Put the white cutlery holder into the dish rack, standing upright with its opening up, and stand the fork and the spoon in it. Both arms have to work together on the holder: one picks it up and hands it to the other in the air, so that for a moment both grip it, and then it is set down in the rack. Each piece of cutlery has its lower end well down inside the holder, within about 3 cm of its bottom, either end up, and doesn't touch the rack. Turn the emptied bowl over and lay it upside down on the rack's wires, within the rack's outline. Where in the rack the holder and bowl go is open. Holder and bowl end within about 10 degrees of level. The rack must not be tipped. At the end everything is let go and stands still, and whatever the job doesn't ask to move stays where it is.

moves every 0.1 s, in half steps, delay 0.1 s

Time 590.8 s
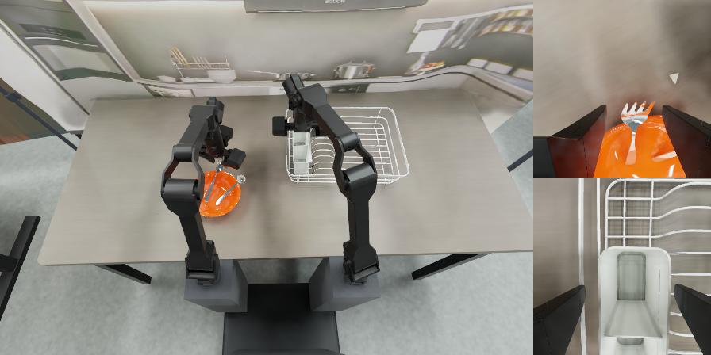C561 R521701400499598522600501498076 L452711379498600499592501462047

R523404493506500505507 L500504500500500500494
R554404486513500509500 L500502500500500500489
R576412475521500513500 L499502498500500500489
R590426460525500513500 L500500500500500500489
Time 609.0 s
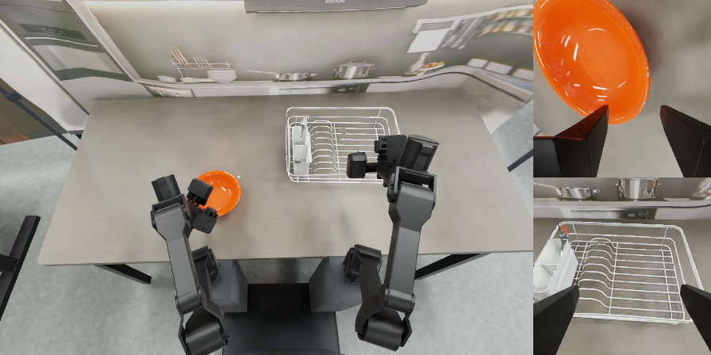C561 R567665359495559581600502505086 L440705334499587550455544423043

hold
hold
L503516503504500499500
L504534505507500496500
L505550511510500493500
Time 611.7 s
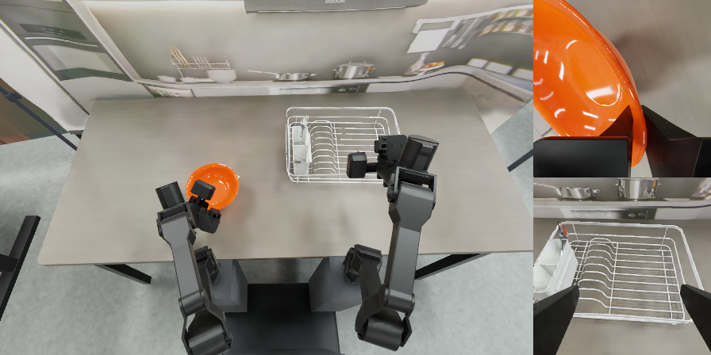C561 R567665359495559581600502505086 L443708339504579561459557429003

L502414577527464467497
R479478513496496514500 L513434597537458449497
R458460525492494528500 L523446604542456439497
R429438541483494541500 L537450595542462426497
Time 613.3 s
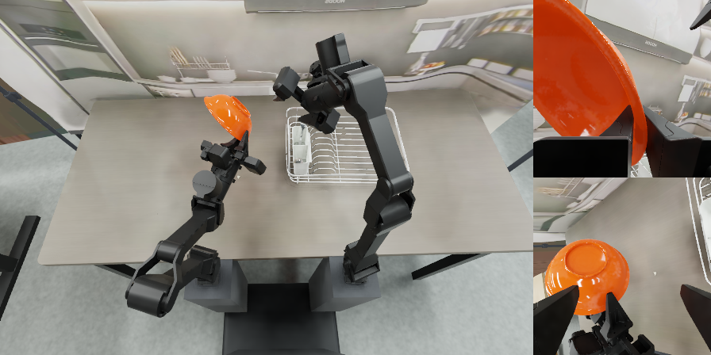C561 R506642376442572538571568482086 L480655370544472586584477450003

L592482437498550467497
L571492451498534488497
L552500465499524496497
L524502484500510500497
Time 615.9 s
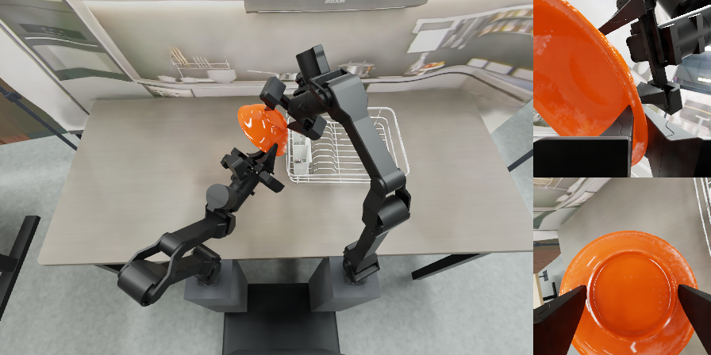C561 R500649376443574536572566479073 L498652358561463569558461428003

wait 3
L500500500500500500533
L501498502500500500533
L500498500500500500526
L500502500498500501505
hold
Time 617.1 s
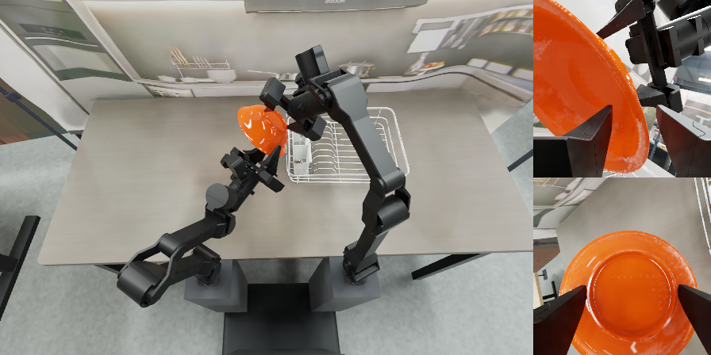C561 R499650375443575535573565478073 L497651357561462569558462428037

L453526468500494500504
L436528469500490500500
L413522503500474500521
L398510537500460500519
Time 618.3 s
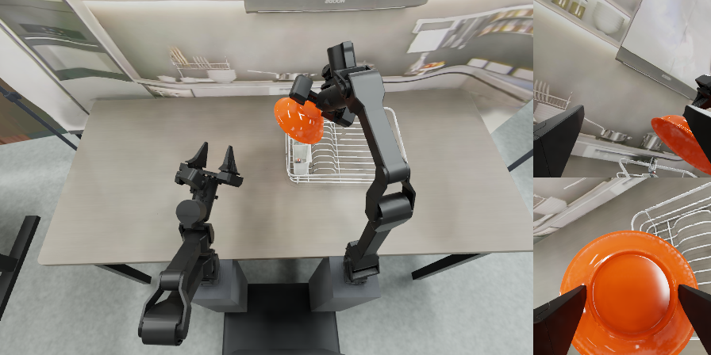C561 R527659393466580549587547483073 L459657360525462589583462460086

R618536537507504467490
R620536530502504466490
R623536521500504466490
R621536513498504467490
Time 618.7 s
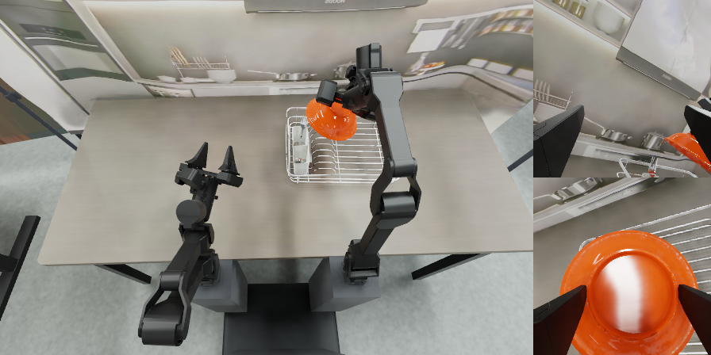C561 R551666400485584553595528482073 L459657360525462589583462460086

R615548507497502470490
R605560502496502472490
R583582498494502479490
R562592498495500485490
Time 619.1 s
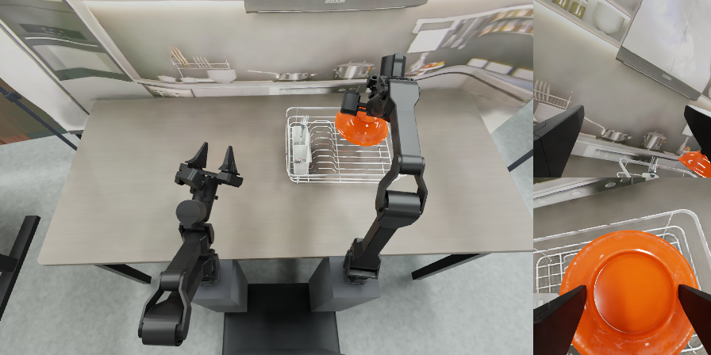C561 R573676401503586551598508481073 L459657360525462589583462460086

R535604498497500490490
R518608499
R506586500
R502564499
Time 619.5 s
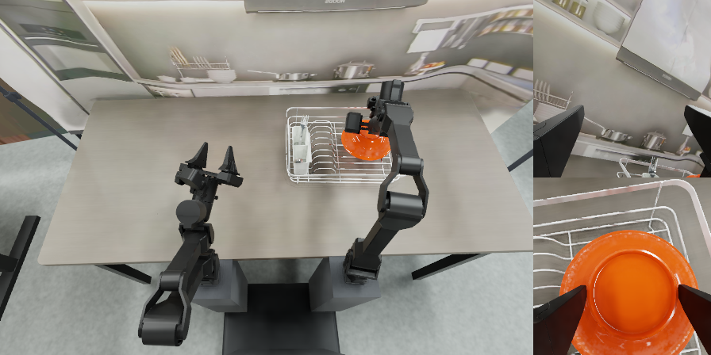C561 R580696400508587549598502480073 L459657360525462589583462460086

R500532500
R500512500
hold
hold
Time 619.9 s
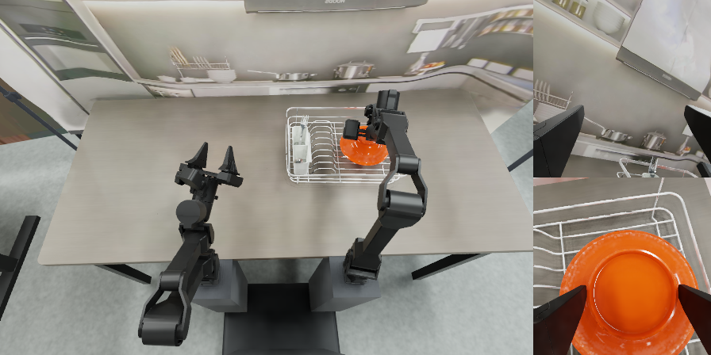C561 R580702400508587549598502480073 L459657360525462589583462460086

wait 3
R502510499
R502518499501504502490
R504530499501506504490
R506536498503508503490
R504532499503506503490
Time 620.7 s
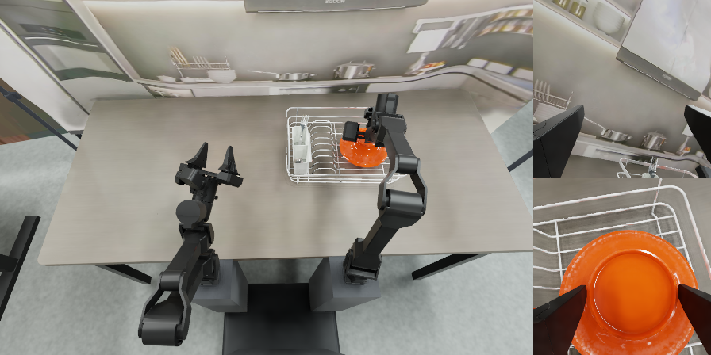C561 R581706400509586550597503478073 L459657360525462589583462460086

R502524499501504504490
R500510500
hold
hold
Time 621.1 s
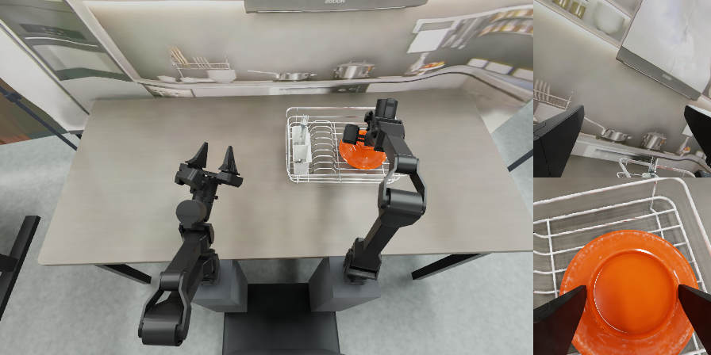C561 R581709400509586551597505476072 L459657360525462589583462460086

hold
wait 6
R500500500500500500514
R500502500500500500514
R500500500500500500513
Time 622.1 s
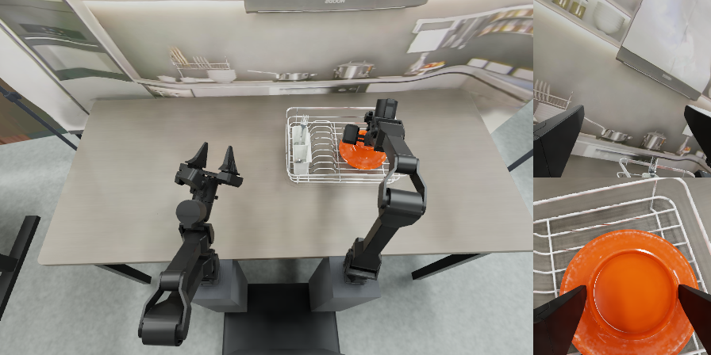C561 R581710400509586551597505475080 L459657360525462589583462460086

hold
hold
hold
hold
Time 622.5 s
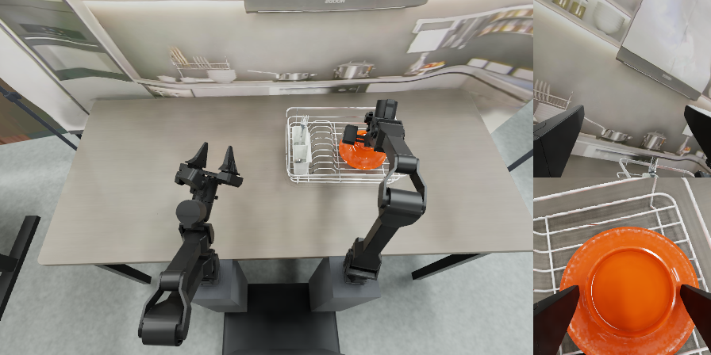C561 R581710400508586550597505475085 L459657360525462589583462460086

hold
R500476500
R499454498
R496416480
R493392462
R492378452
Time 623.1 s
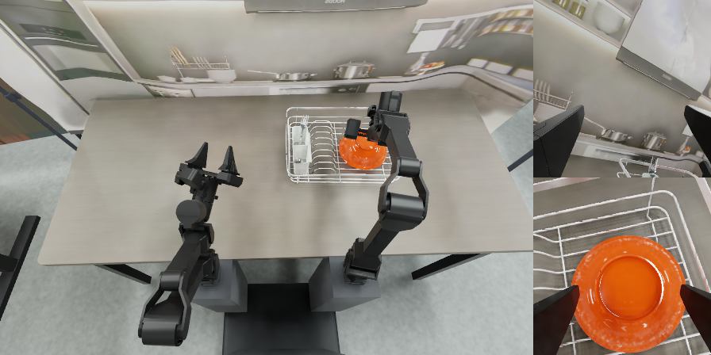C561 R581698398508586550597505475085 L459657360525462589583462460086

R491378449
R491404457
R494428466
R497464484
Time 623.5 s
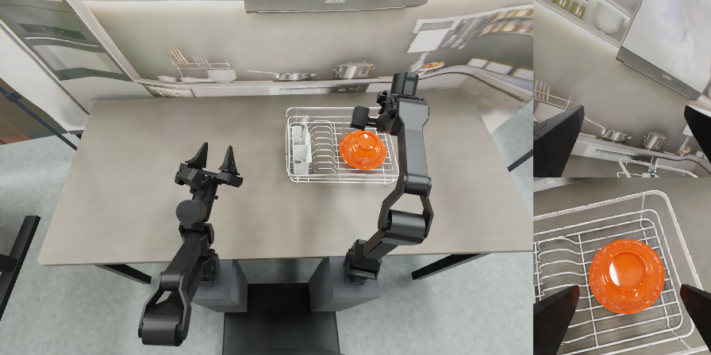C561 R579677389508586551597505475085 L459657360525462589583462460086

R499488496
hold
hold
hold
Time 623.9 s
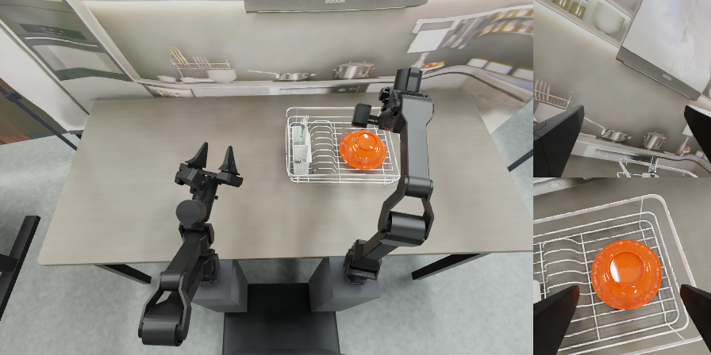C561 R579673388508586551597505475085 L459657360525462589583462460086

hold
hold
hold
hold
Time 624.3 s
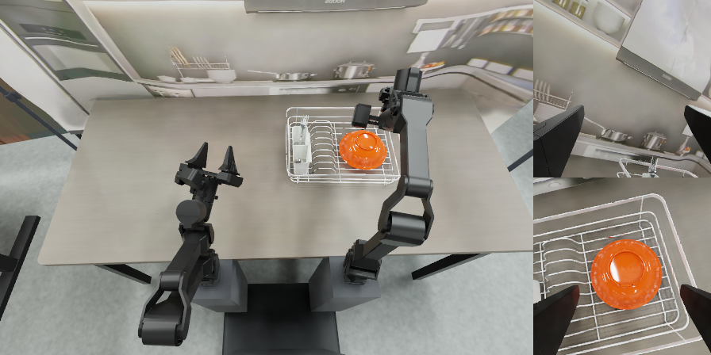C561 R579673388508586551597505475085 L459657360525462589583462460086

hold
hold
hold
hold
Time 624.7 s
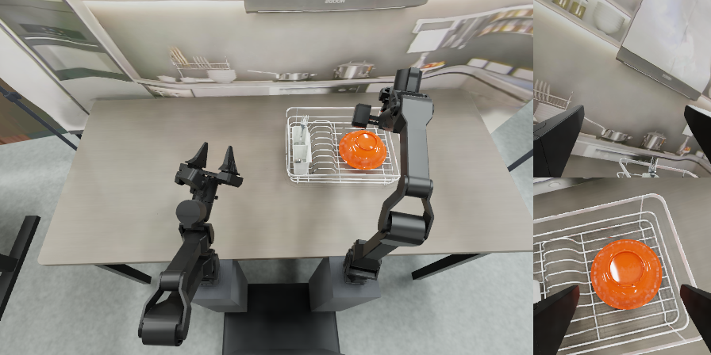C561 R579673388508586551597505475085 L459657360525462589583462460086

hold
hold
hold
hold
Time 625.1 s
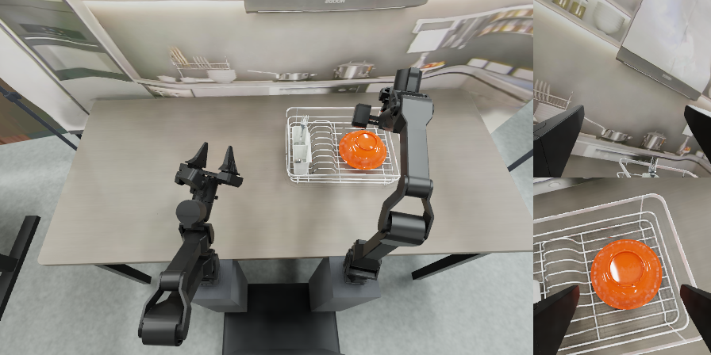C561 R579673388508586551597505475085 L459657360525462589583462460086

done
